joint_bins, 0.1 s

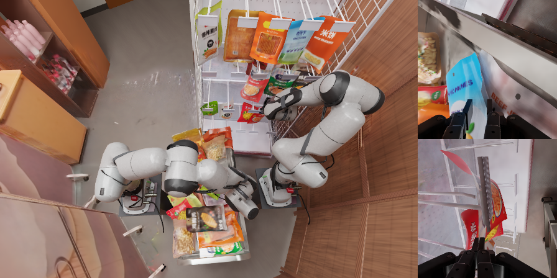R joints -51 27 38 -151 -14 188 94, 495 -408 140, 33 22 -92, -94 18 -29, 3. L joints -93 56 -9 -98 44 117 -73, 10 -112 5, 57 30 -76, -67 -37 -64, 23. Camera -244 9 1275, 42 -3 -91, -5 -100 1

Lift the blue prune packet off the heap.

130 129 127 130 128 128 128 0 128 128 128 128 128 128 128 0
